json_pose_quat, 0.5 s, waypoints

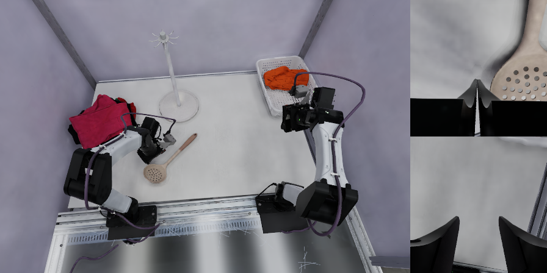R 268 -356 200, 61 12 -78, 17 -98 -1, 50. L 230 244 33, 10 -3 -99, -81 -58 -7, 0. Camera -162 9 932, 48 -3 -87, -8 -100 -1
{"right": {"position": [0.268, -0.356, 0.200], "rotation": [0.034, -0.940, -0.080, -0.329], "gripper": 0.050}, "left": {"position": [0.230, 0.244, 0.033], "rotation": [0.011, -0.886, 0.460, -0.053], "gripper": 0.000}}

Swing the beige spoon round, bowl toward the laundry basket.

{"left": {"position": [0.231, 0.249, 0.029], "rotation": [0.019, -0.884, 0.465, -0.053]}}
